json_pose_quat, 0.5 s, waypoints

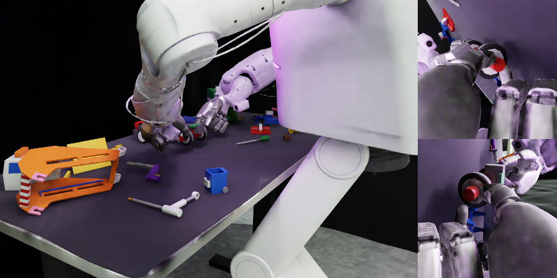R 449 -54 51, -41 86 -31, -60 0 80, 27, tips -39 -77 199, -35 -110 197, -18 -75 99, 1 -78 91, 19 -87 80. L 443 65 47, -26 -72 -64, 92 3 -40, 14, tips -40 85 193, -39 107 194, -17 75 101, 3 76 93, 21 82 84. Camera -227 922 338, 54 -80 -26, -83 -56 0
{"right": {"position": [0.449, -0.054, 0.051], "rotation": [0.038, -0.394, 0.708, 0.585], "gripper": 0.027, "thumb": [-0.039, -0.077, 0.199], "index": [-0.035, -0.110, 0.197], "middle": [-0.018, -0.075, 0.099], "ring": [0.001, -0.078, 0.091], "little": [0.019, -0.087, 0.080]}, "left": {"position": [0.443, 0.065, 0.047], "rotation": [0.139, 0.571, 0.704, -0.399], "gripper": 0.014, "thumb": [-0.040, 0.085, 0.193], "index": [-0.039, 0.107, 0.194], "middle": [-0.017, 0.075, 0.101], "ring": [0.003, 0.076, 0.093], "little": [0.021, 0.082, 0.084]}}

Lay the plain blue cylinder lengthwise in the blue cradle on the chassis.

{"right": {"position": [0.459, -0.076, 0.059], "rotation": [0.039, -0.394, 0.708, 0.584], "gripper": 0.030, "index": [-0.035, -0.109, 0.197]}, "left": {"position": [0.443, 0.064, 0.047], "rotation": [0.139, 0.572, 0.703, -0.399], "gripper": 0.000, "thumb": [-0.040, 0.084, 0.194], "index": [-0.039, 0.106, 0.194]}}
